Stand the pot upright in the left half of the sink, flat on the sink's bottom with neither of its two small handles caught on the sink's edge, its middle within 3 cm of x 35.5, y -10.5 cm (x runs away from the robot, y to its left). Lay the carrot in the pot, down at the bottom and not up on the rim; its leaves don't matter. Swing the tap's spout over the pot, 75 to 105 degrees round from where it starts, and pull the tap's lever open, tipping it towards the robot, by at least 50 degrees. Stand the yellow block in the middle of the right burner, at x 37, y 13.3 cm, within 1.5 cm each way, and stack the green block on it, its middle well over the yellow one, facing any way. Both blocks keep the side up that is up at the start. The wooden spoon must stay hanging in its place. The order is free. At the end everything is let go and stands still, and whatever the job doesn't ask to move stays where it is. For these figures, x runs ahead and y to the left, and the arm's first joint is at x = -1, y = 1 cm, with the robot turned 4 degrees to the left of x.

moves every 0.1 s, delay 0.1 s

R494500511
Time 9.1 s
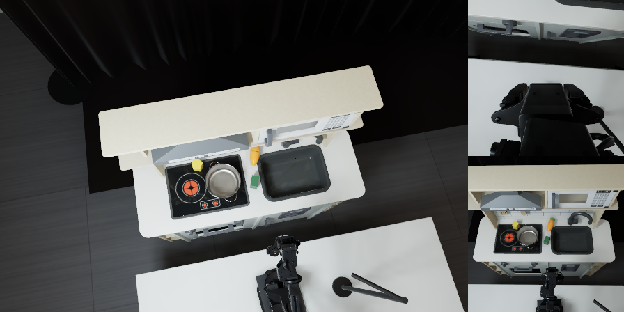C573 R534779263501600509403503475053

R490497522501504500500
R485501530500504500481
R482503533499504500481
R482504532499504500490
R482504533499504501500
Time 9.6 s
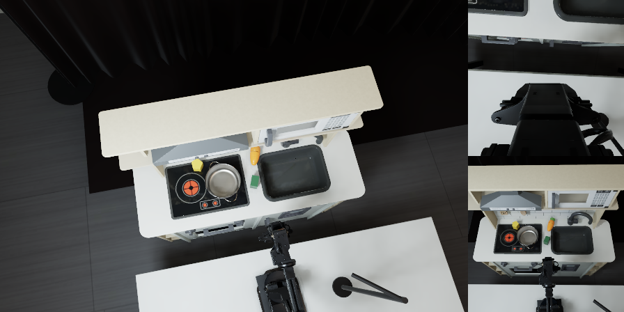C573 R528781273501600506403502478036

R481504534499504501500
R482505535499504500500
R481507534498504501500
R481506534499505501500
R482506533499505501500
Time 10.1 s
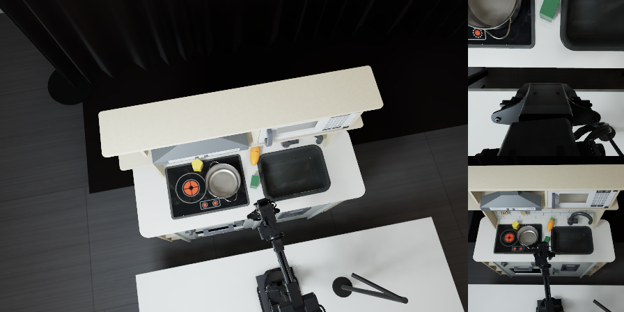C573 R520784289501600503402501482035

R481507533498505501500
R481507534498505501500
R482507533498504500500
R484508528498504500500
R486508523498504500500
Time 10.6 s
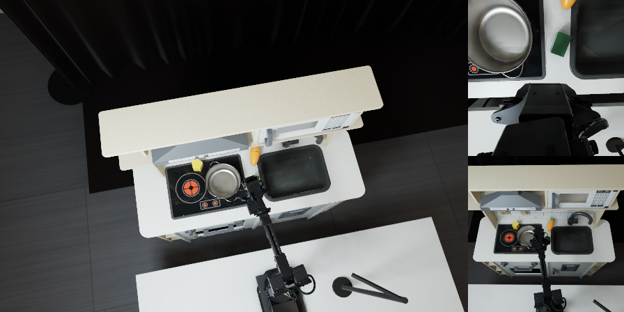C573 R511787305500600501401500486035

R489507519499504500500
R491505516499504501500
R493503512499503501500
R495502510
R495502508
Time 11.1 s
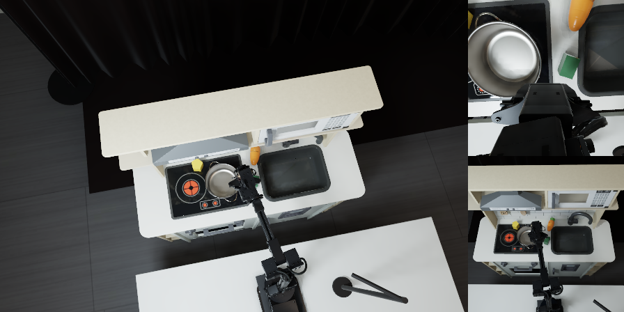C573 R507790313500600500401500489035

R496502507500503500500
R496501506500503500500
R497500507500503500500
R497501507500503500500
R498500505500504500500
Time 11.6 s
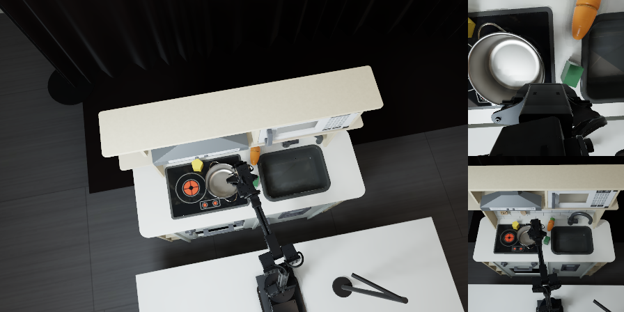C573 R505792316500600500401500489035

R499498502
R499498501
R500496500
R500497500
R500497501
R500498500
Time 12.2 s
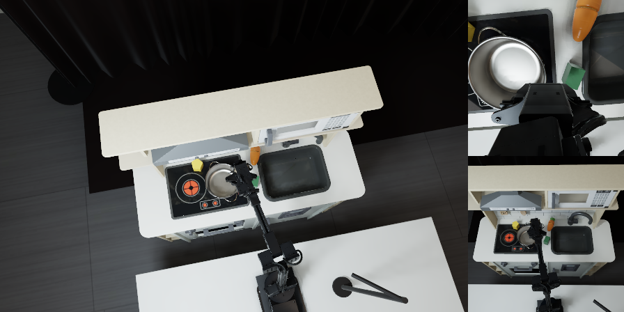C573 R505792317500600500400500492035

hold
hold
hold
R500502500503504500500
R501505500507508499500
R500509500509510499500
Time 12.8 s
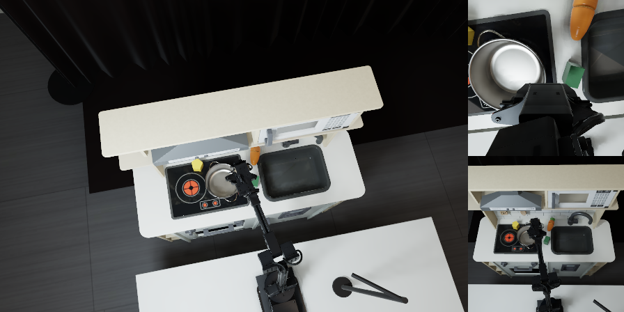C573 R504792317499600501400499497035

R498510501511511500500
R498513501508508500500
R499515501506504499500
R501515503503502499500
R501514503
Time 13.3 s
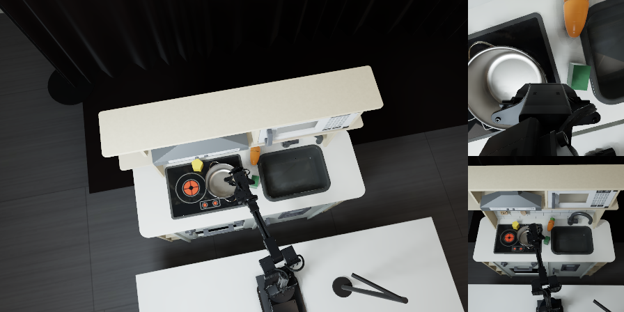C573 R503799317501599511401499513035

R501508503502500499465
R501502502502500499465
R501501503502500500480
R501501501501499500495
R501501502501499499495
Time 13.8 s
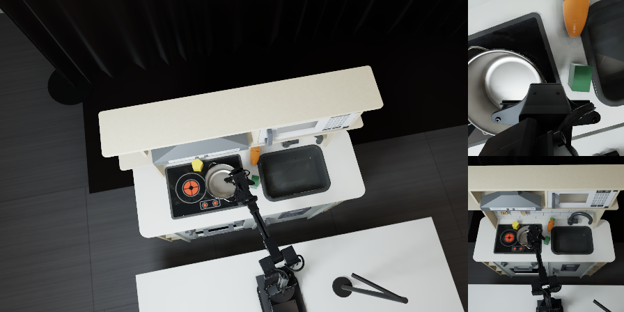C573 R503800317501599512401499514007

R501502502501499499495
R503487498502498500495
R504473494502498500495
R509470493501497500495
R514469493500496501495
R509477497
R506489499
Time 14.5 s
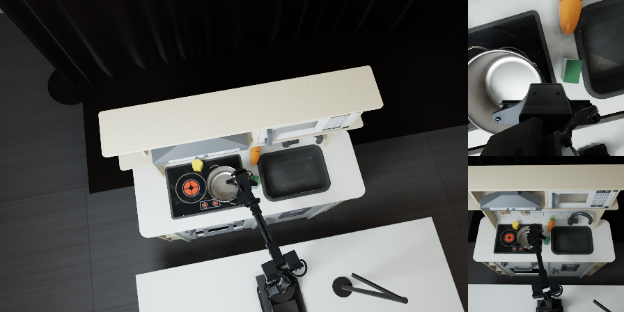C573 R506793315501599512400500509007

R502495498
R501495499
R501496499
R501496498
R501496499
R501497500
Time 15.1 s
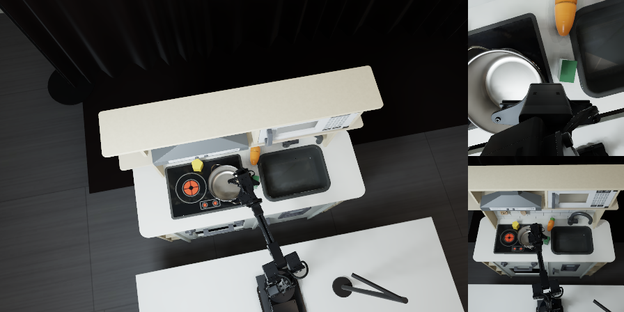C573 R507792315501599512400500509007

hold
hold
hold
R509492500500496500495
R519482500500492500495
R530485506500491500495
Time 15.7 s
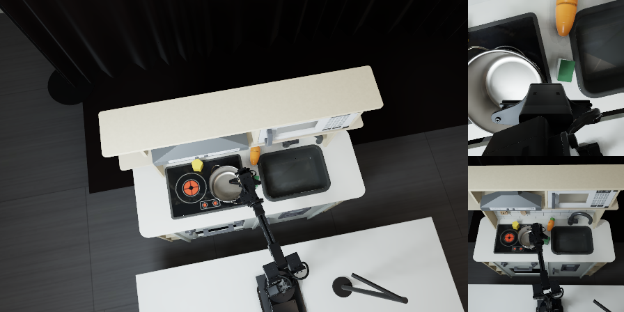C573 R509790314500599511400500504007

R536491512500490500495
R535497513499492500495
R535502515499491500495
R535504516499490500495
R536506516498491500495
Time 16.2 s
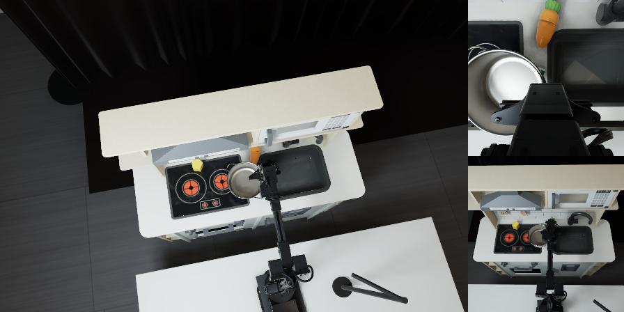C573 R524784319497599513402499481007

R536507516498490500495
R536509517499490500495
R536509517499491500495
R535513516498491500495
R535516516499490500495
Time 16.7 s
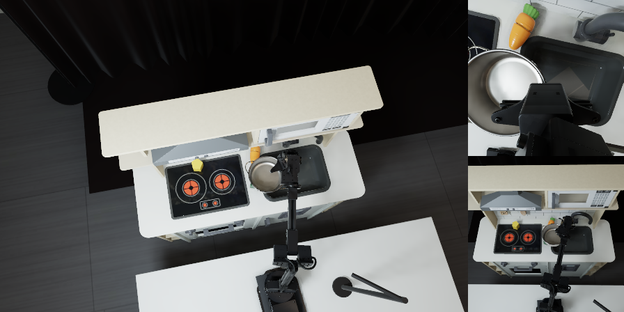C573 R540786327494599513409500459007

R530516513499492500495
R527521513499494500495
R526526514499493501495
R519521510500496501495
R514524507499498500495
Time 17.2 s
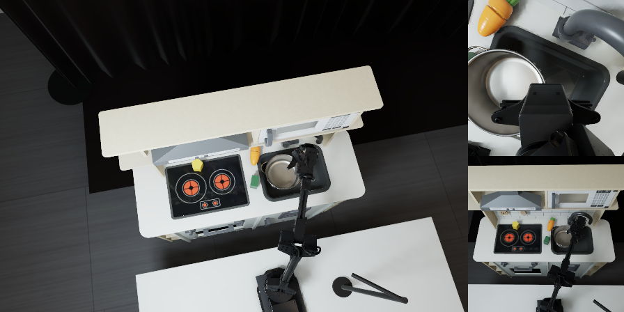C573 R553794333492599509417498445007

R513531507499496500495
R510534506499497501495
R508533505499498501495
R505531503
R502527502
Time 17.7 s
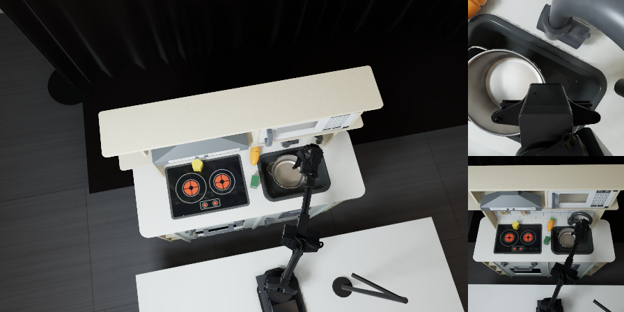C573 R558805336491599510420499440007

R501519501
R501516501
R501516501
R500515501
R500514501
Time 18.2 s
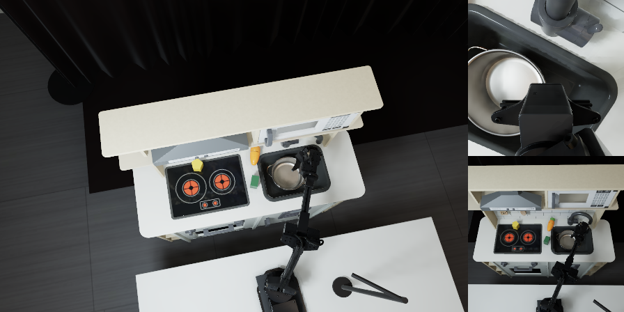C573 R559812336491599510420498440007

R499511501
R499511501
R500511501
R500512501
R499510501
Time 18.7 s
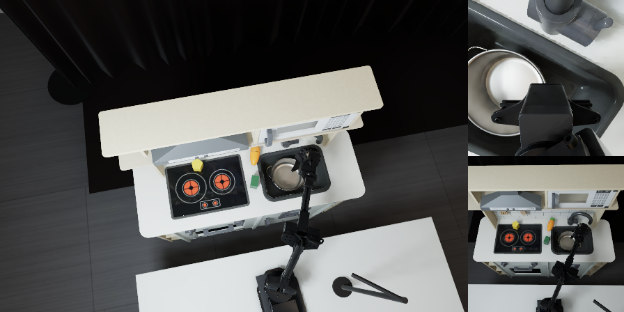C573 R559816337491599510420498440007

R499507501500499500515
R500506500500499499515
R500505501500500499511
R499505500
R500506500
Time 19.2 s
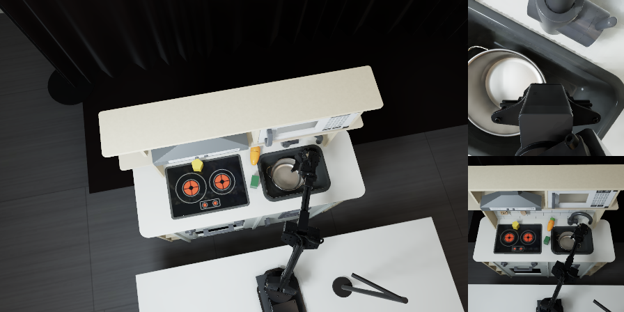C573 R559817337491599510421499439020

R500504500
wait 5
R501487500501500500500
R502473499
R501456496501501500500
R500443494
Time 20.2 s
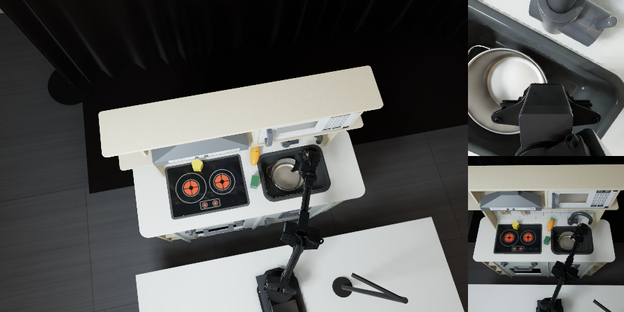C573 R558814336490599509421498439020

R486457495503502500534
R472478496503504500534
R465487495503504500521
R473492497
R473493498503501500500
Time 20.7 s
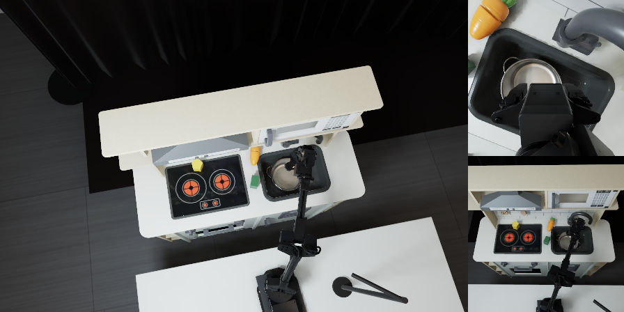C573 R550798334490599514418500443053

R467494498503503500500
R462494497503503500500
R471496498
R471495498503501500500
R467495498504504500500
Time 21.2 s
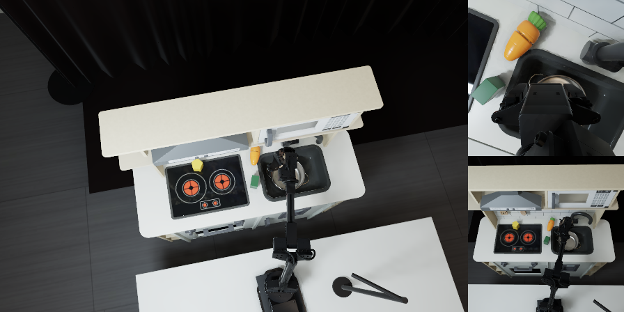C573 R536797334490598518415501448053

R462495496503504500500
R470495497
R471495498503500501500
R467495498504504501500
R462494497504503500500
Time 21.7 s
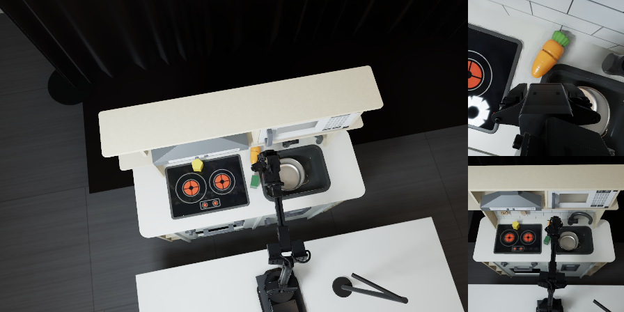C573 R522795333490597523411501455053

R471496497
R471497498502501501500
R467497499503504501500
R461497499504503501500
R470498498
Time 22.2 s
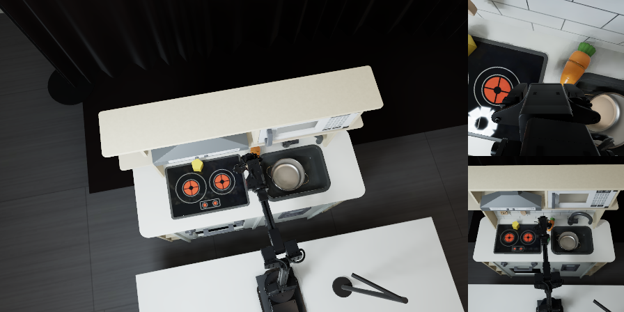C573 R507795332490596526408501461053

R471498498502501501500
R466497499503504501500
R461496498503503501500
R470497497
R473499496502500500500
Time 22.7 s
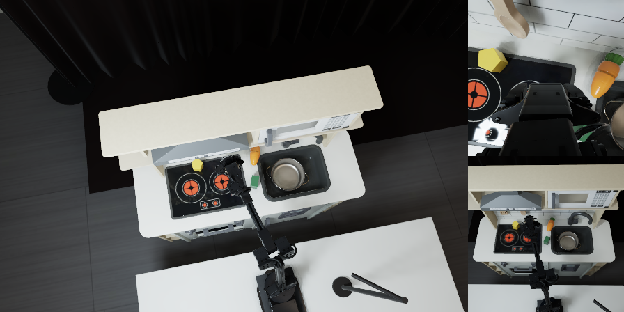C573 R492793331489595531406501466053

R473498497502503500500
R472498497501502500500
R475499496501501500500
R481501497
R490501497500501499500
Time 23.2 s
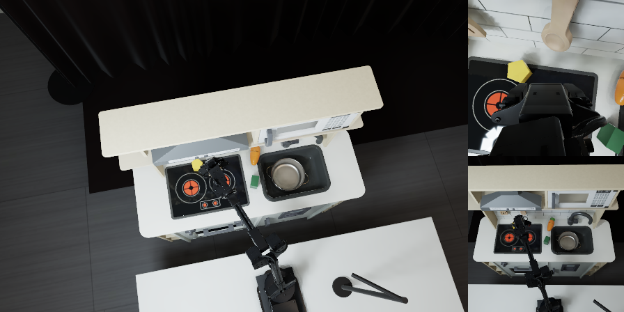C573 R480792331489593536405500469053

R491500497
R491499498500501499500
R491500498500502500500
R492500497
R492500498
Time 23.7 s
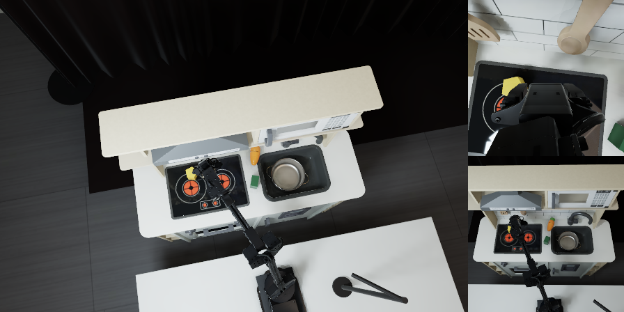C573 R476792330488592537404500471053

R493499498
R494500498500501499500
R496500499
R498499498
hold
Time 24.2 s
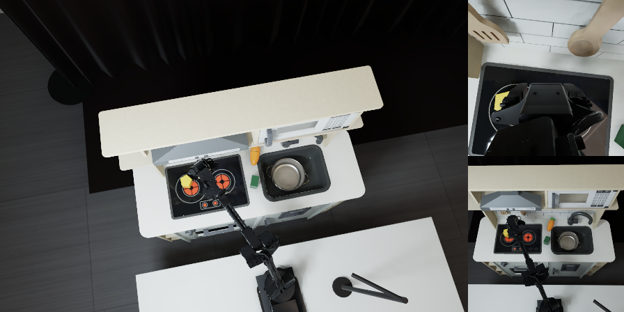C573 R473792330488592538404500471053

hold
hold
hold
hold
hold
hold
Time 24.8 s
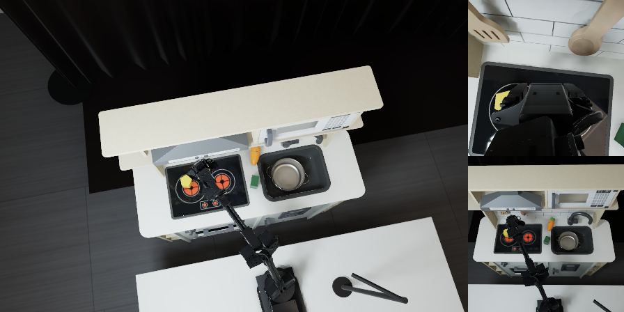C573 R473792330489592537404500472053

hold
R494500495499508500500
R488500490498514500500
R481502487499515500500
R479505485499517499500
R477507484500517499500
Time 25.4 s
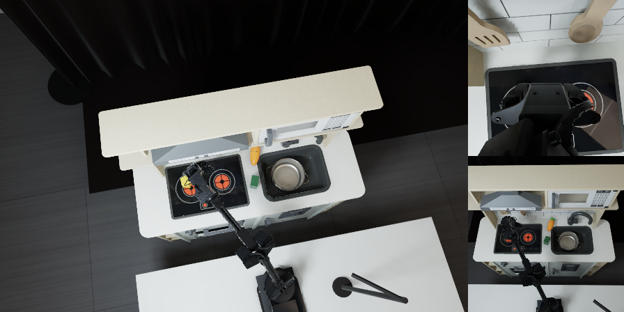C573 R469791327498593537400500494053

R478506485500516500500
R486505491500508499500
R488506493500507499500
R490506494501511500500
R489506494501509500500
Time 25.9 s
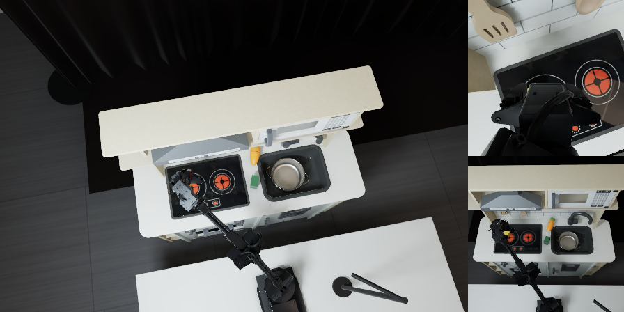C573 R462793322507593537402500519053

R491506494500505499500
R493505496500504499500
R494505497500505500500
R495506498501505500500
R495506498501505500500
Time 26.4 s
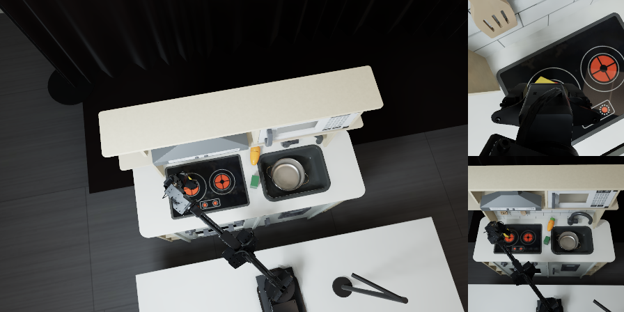C573 R458796320512592537405500531053

R495506497500505500500
R497504499500503500500
R499502500
hold
hold
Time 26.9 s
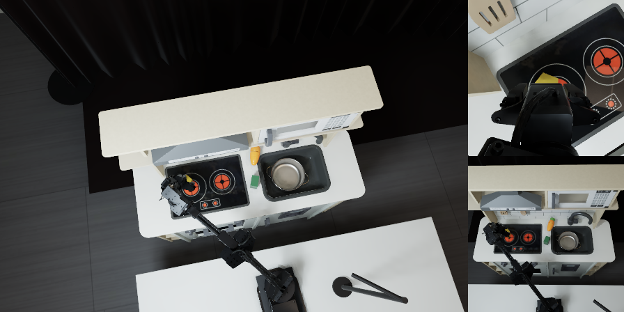C573 R456798319514592536407500536053

hold
R500508502500502499500
R499515503501503499500
R501518506
R504514509500501501500
R505515509
R503515508
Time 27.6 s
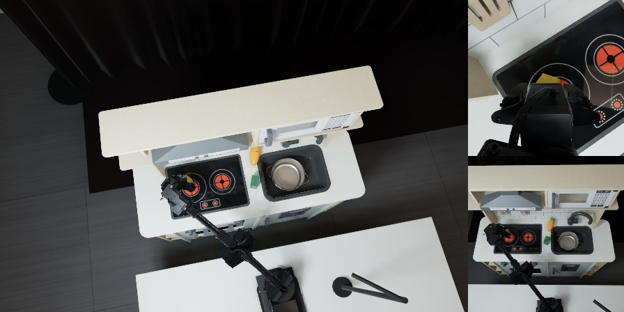C573 R456802320516592537408501539053

R503510506500500500474
R502505504500500500474
R501503503500500501485
R501501503500500501490
R501501503500500501490
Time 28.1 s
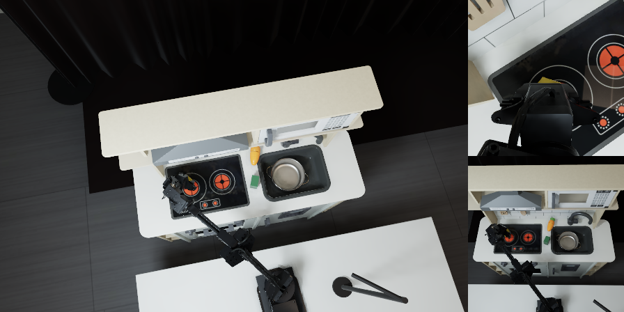C573 R457805321516592536408501539038

R501502503500500501490
R503492501
R506483499
R508484499500500501490
R508490499
R508489500
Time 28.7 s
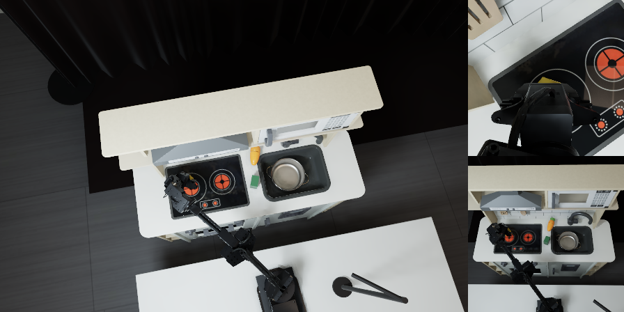C573 R459803322516592537408500540038

R508493499
R508493499500499500490
R505494500
R501494500
R500496500
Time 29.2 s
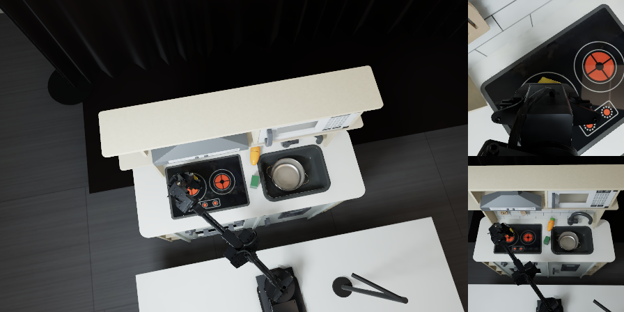C573 R462801321517592536409501542038

R500497499
R500497500
R499496500
R499497500
hold
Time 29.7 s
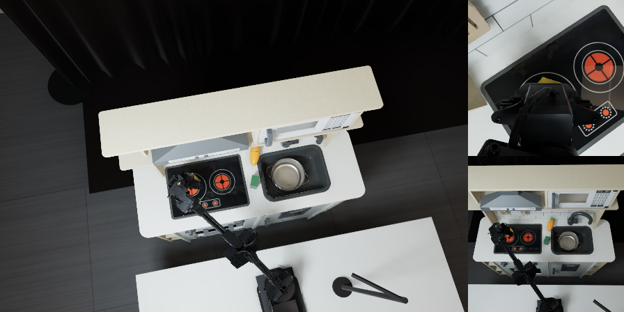C573 R462801321517592536409501541038

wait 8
R512498500
R525498500
R535497500
R539497501
R536497501500501502490
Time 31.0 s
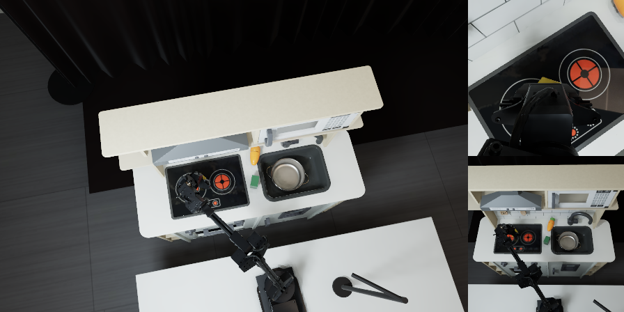C573 R472801321517592536408501539038

R530498502
R526500502
R522502501
R517502500
R512504501
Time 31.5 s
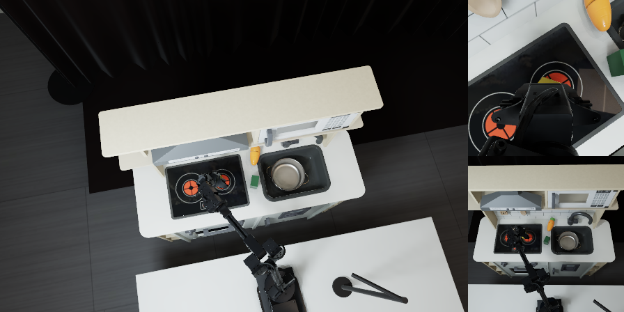C573 R484802322516592536408500539038

R508506501
R506507501
R505506500
R504507500500501500490
R502507501
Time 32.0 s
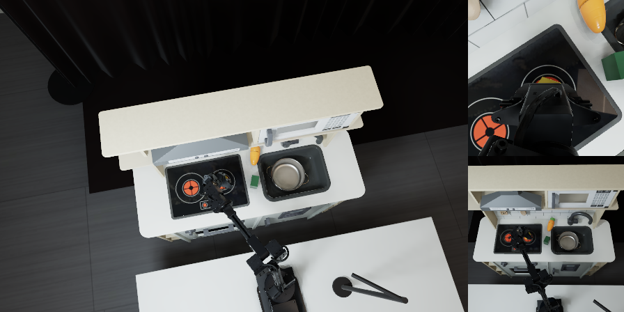C573 R488804322516592537408500540038

R501507501
R501505500500501499517
R502505500499501499517
R501504499499501499512
R500502500
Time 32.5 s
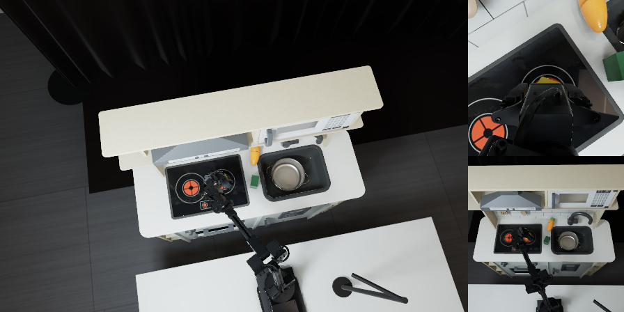C573 R488805322515592537408499539052

R501502500
R501502499
R501502500
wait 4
R497489495500500500500
R493476491501499501500
R498461485500498501500
R504450481499496501500
R516461485498494503494
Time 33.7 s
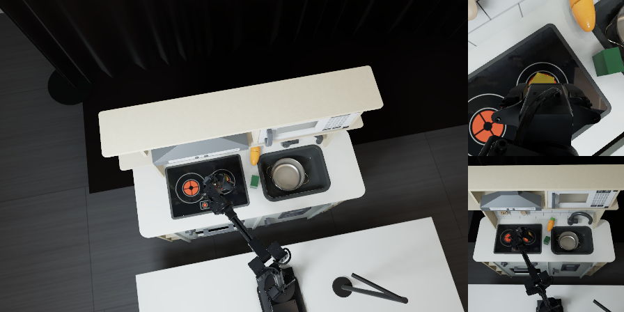C573 R489798319517592535409502540053

R527478491497492503494
R535485494496493502500
R526491498498498501500
R526495500498497502500
R532499500496493502500
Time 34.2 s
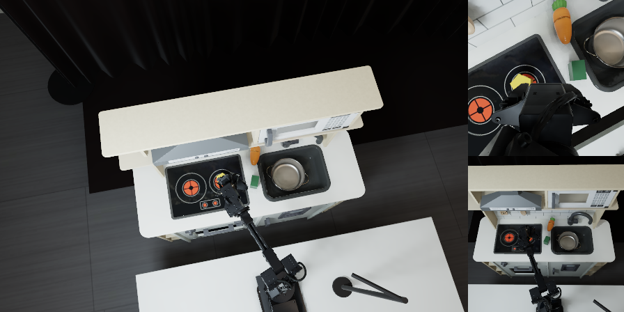C573 R500788316510594533404500530048

R537499500497494502500
R525497501
R516505503500499502500
R512512504499497502500
R512513504498498501500
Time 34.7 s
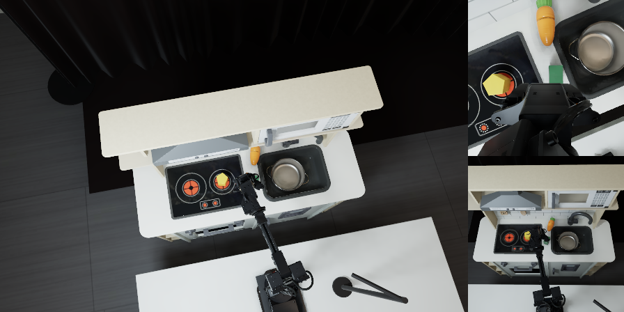C573 R512790315506596528402500522048

R511511504499498501500
R507507503
R504506502
R501507503
R501508503
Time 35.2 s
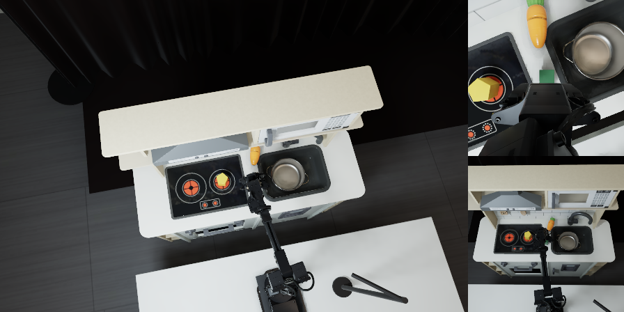C573 R516794317505596527402500521048

R501508502499498500500
R500508502
R500508502
R500505502
R500503501
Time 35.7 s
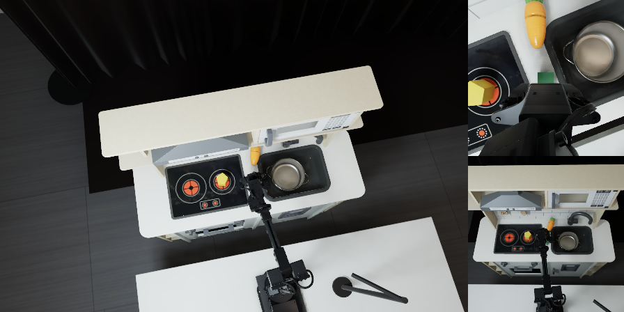C573 R517797318506596526402500521048

hold
hold
hold
hold
hold
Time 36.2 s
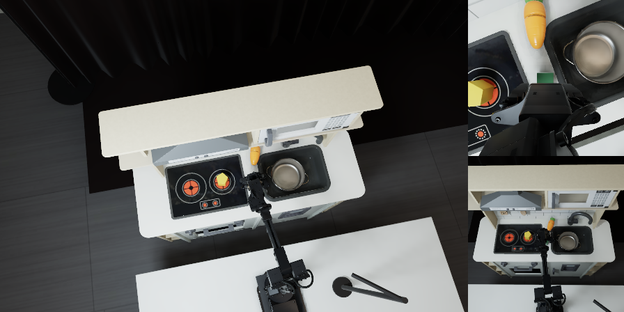C573 R517798318505596526402500520048

hold
R499507502
R501514504
R501516504
R501516504
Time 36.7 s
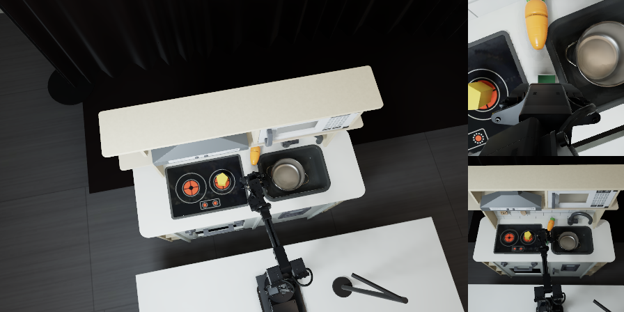C573 R516801319505596527402499519048

R501514503
R502513503
R501507502500501500467
R501502501500501500467
R500500501500500500480
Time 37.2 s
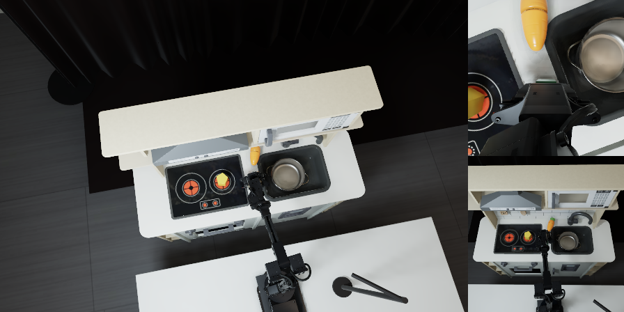C573 R517807320505596526402499519030

R500500500500500500490
R501500500500500499490
R500500500500500500490
R497486500501500500490
R494472498502499500490
R490468498
R487468498501501500490
R489479498
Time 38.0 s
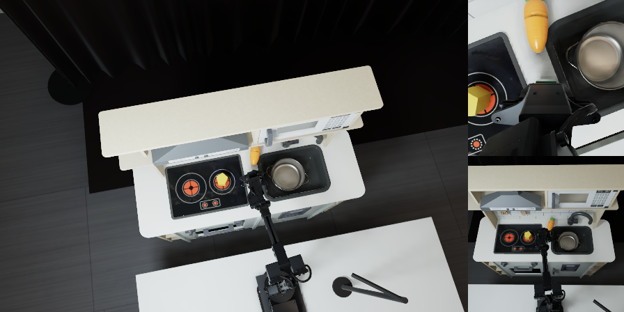C573 R516801320505596526402500519025

R494491498
R498496498
R500496498
R499496498
R499496498
R499497499
